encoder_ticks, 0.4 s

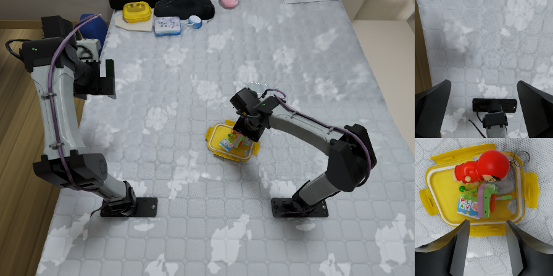R joints 40 90 66 -50 17 69, 259 -115 103, 40 -6 -92, -49 -86 -16, 47. L joints 12 88 112 -88 4 10, 279 362 313, 46 2 -89, 2 -100 -1, 87. Camera -169 36 889, 46 -1 -89, 0 -100 1
2506,3070,2798,1480,2246,2838,47,2184,3044,3328,1045,2098,2160,87

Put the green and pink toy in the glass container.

2515,3131,2702,1653,2245,2835,46,2184,3044,3328,1045,2098,2160,87
